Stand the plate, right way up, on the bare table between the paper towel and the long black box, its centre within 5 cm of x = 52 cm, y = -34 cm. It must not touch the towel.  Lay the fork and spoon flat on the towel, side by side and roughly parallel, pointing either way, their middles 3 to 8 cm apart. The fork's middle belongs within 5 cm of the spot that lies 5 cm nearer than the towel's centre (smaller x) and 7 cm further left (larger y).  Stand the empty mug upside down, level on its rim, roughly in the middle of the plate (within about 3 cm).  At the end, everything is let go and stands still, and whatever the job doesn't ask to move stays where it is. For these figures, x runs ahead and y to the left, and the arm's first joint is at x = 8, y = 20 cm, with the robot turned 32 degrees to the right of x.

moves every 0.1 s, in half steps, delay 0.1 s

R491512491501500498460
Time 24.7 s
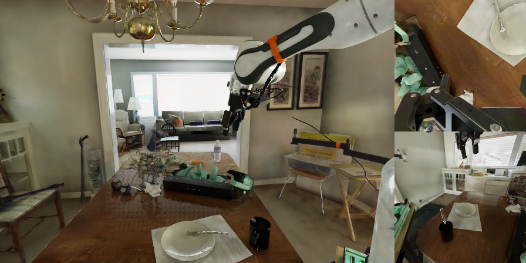C510 R533539445485596522439509421088e614462335

R481524481504500497460
R468544467508500493460
R457556458515500490460
R451566451517498486462
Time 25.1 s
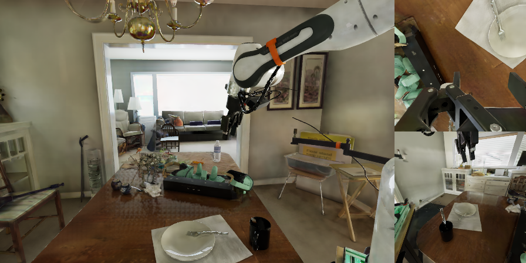C510 R530543442487596523440511421059e613462334

R463550464514500491473
R464548465514500491483
R463548467516500491493
R457556461518500487500
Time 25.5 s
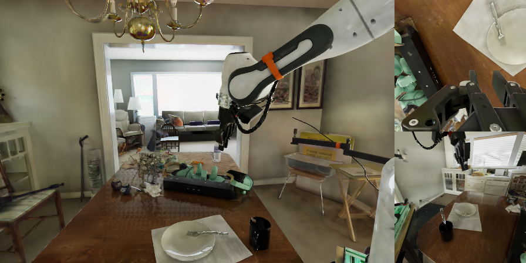C510 R524552435493595529442521421027e611462334

R462548466516500491500
R460552465516500491500
R462554466516500491500
R456560463517500489500
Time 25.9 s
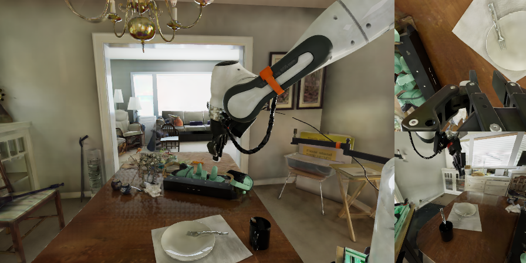C510 R518559429499593536445529422027e608462334

R464550469515500490500
R462554470515500490500
R461556472516500491500
R456562467517498489500
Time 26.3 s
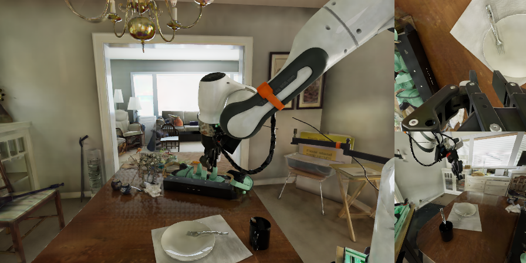C510 R512568422504591542448538424027e602462336

R462554473514500491500
R462556473515500490500
R460556474516500488500
R454560471518500487500
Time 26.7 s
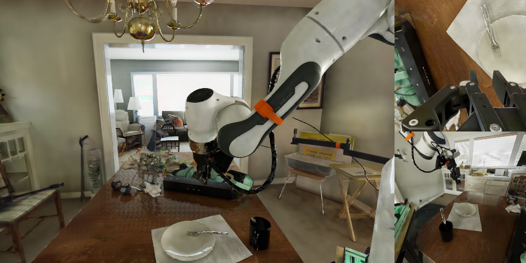C510 R507577416508587549452546426027e596463339

R460548478515502490500
R456552476516502488500
R454554475517502486500
R448560470519502485500
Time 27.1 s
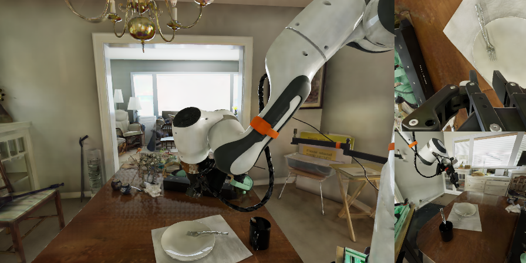C510 R502586410512583555455554429027e588465344

R452552474516502488500
R451556473516502488500
R450558475517502486500
R445564471519500485500
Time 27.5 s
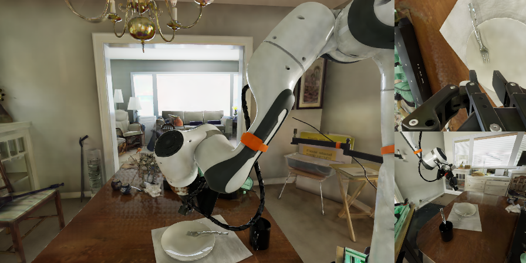C510 R497595404517578560460561432027e578468349

R452554476516500488500
R451560473517502489500
R450562475518502487500
R445566471521502486500
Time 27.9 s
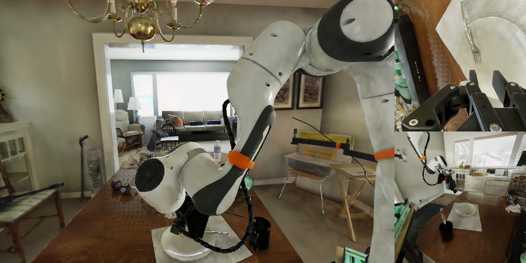C510 R492604399521572566465568436027e566475353

R452556476517500489500
R450562475517500489500
R449564477518500487500
R445568475521502486500
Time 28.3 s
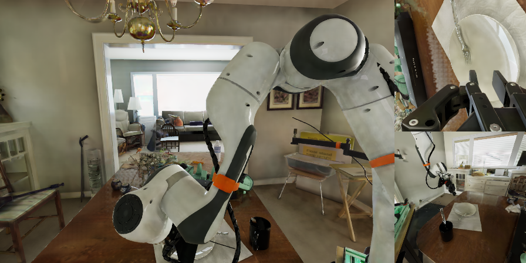C510 R487613393525566571470575440027e555484355

R452558479519502490500
R452564479520502488500
R454564484520500488500
R453560486520500488500
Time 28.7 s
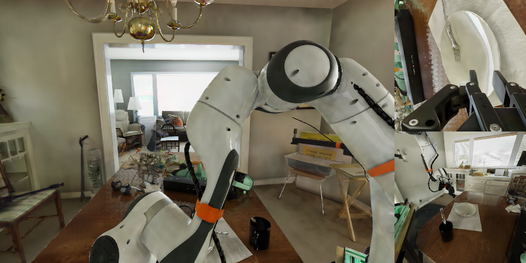C510 R481624387529559576477581446027e543496353

R457556488519500490500
R463540493515502492500
R475530509514502496500
R483520523513502498500
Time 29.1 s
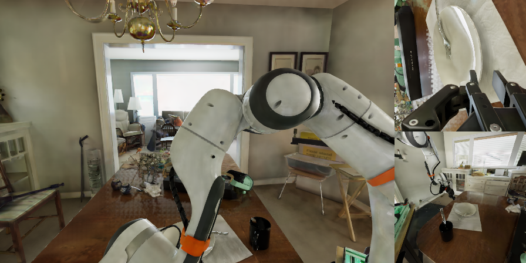C510 R478632385531554579481584450027e536506351

R489514528511502497500
R494510528510502499500
R494508524510500499500
R493506521510500499500
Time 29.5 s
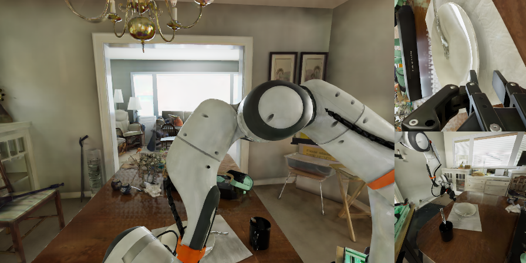C510 R478635387532552580482586452027e534510351

R494506519508500498500
R494506519508500498500
R491504516507500499500
R492500511507500499500
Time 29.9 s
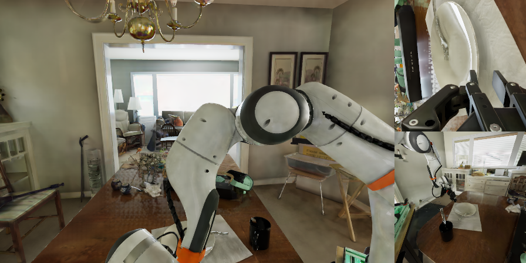C510 R478637389532550580483586453027e533512351

R491496509507500499500
R489492508507500499500
R489492508507500499500
R490490506507500499500
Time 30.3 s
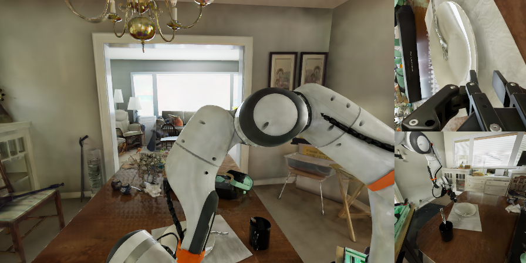C510 R478638390533550580483587453027e533513351

R493494505
R496496503
hold
hold
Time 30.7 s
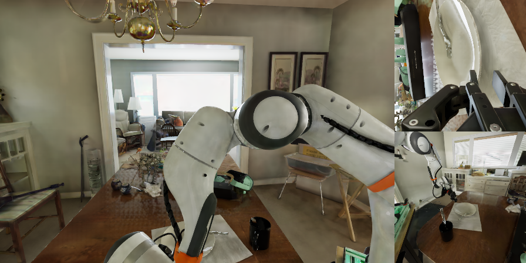C510 R477637390533548582483588455027e532514350

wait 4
R507506517
R514514537
R521524554
R528536563
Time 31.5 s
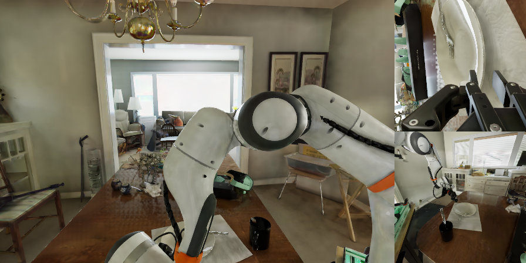C510 R478637393533546582483589457027e532514350

R527540555495498502500
R525538546494498503500
R520532531494498503500
R516528520493498505500
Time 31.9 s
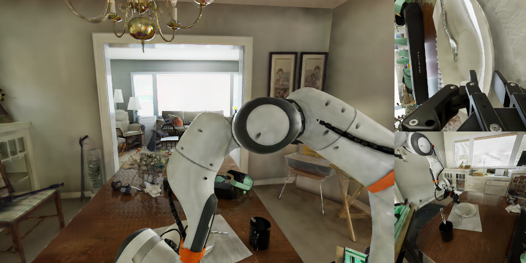C510 R480641402534545583484590458027e532516353

R511520508493498505500
R509516500493498505500
R508512498494498503500
R508510498494500503500
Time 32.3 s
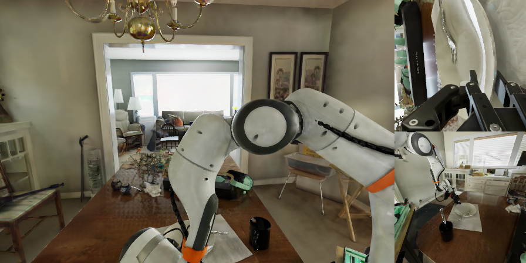C510 R481642404533545583484589458027e532517355

R508510498494500503473
R508508498494500503473
R507504499496500503477
R504498500496500503487
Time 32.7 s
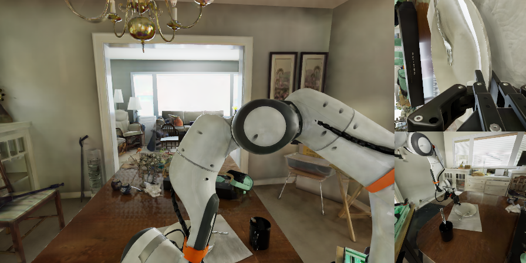C510 R482644404533547582483588456008e532516355

R502490501
R502492501
R503494499
R501496498
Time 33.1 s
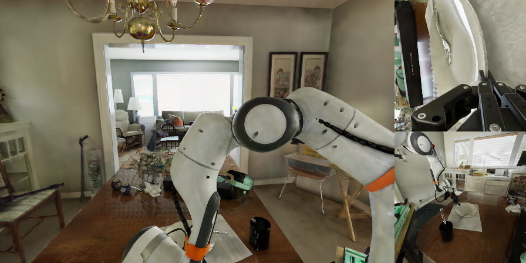C510 R482644404532548582483588455003e533515355

hold
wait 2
R502484501
R503468504
R504442514
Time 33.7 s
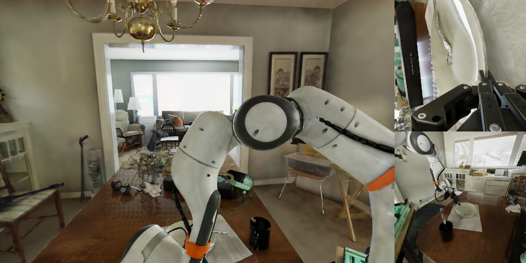C510 R482643404532549581482587455003e533514356

R505420521
R503428520
R503442515
R502462505
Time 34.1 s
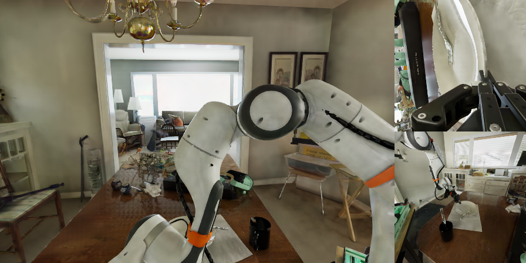C510 R482637407531549581480587455003e535510357

R502476501501498494497
R501482498501500494497
R500482500503500495497
R497482501
